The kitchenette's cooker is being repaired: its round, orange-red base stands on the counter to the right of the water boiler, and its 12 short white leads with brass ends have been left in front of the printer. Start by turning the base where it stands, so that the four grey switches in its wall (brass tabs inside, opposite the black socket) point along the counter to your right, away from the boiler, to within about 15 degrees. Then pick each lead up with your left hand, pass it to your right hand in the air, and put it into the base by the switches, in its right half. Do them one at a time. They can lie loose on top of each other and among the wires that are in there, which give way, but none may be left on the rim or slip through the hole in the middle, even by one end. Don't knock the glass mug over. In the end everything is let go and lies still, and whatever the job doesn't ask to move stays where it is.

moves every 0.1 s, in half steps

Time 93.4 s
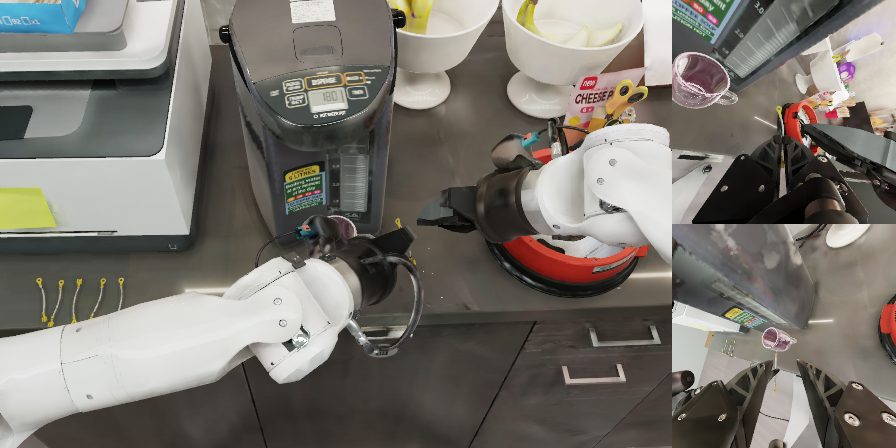C555 R530675372441573535581555520027e615610286 L525679365555551567558420513001e415646298

R484518503 L516492499
R490514505500502502500 L514492501502500496499
R490510503 L512492501
R488510501498500502500 L510494501
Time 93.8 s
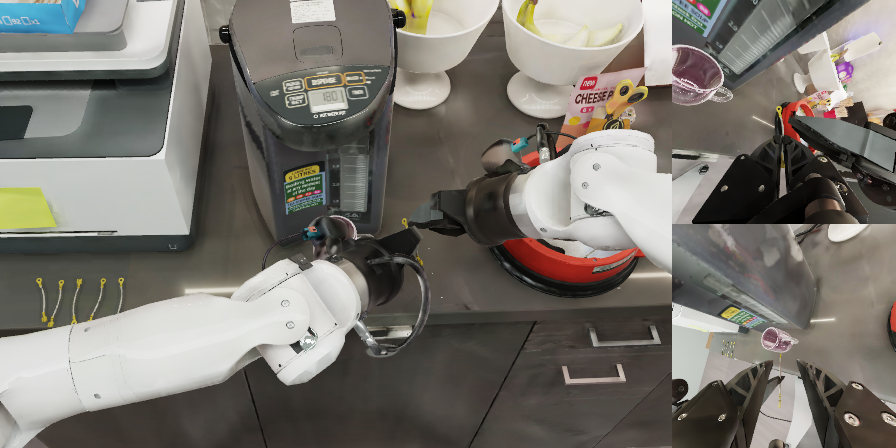C555 R528677373441573535581556519027e614610288 L527679365555550567557419513001e416646299

R486510501 L512492501
R490510505 L510494501502500496499
R494506504 L508494501
L504494500
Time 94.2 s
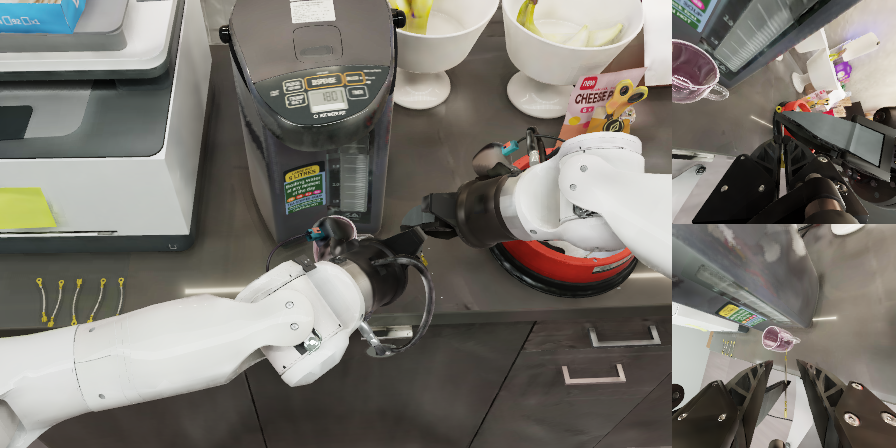C555 R526679373440573534580557519027e612610289 L528679365556549567556418513001e417647299

L504494500
L502494500
L502494500
L502494500
L502496500
hold
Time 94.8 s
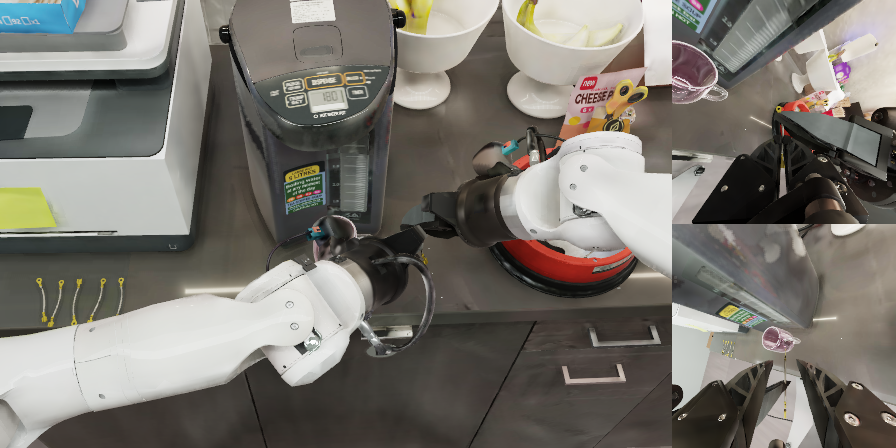C555 R526679373440573534580557519027e612610289 L529678365556548567556418512001e417647299

hold
hold
R500500500500502502487
R500502498500502502487
R500502496500500502478
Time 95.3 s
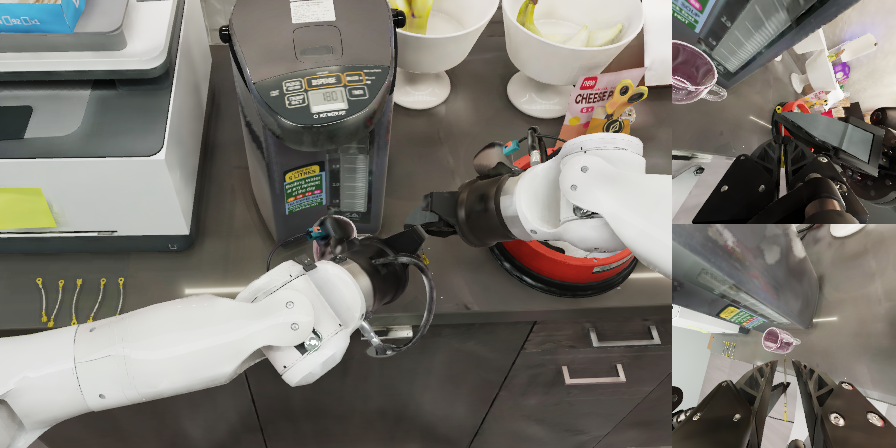C555 R526679373440572535580557518016e612610289 L529678365556548567556418512001e417647299

R500502498500500500484
R500502498500500500495
hold
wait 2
L500500500500500500514
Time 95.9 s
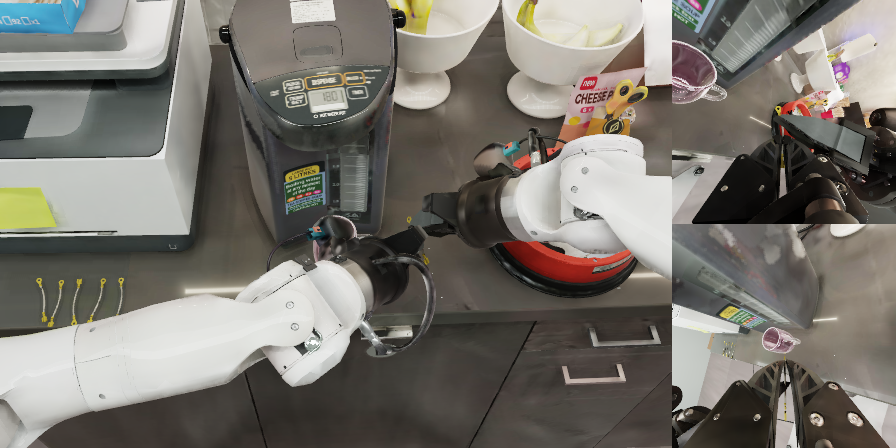C555 R526679373440572535580557518000e613610289 L529678365556548567556418512003e417647299

L500500498500500500512
R510500507502498496500 L489490487500500500509
R523500518507496490500 L478482476
R536498531511492485500 L449486482497500508500
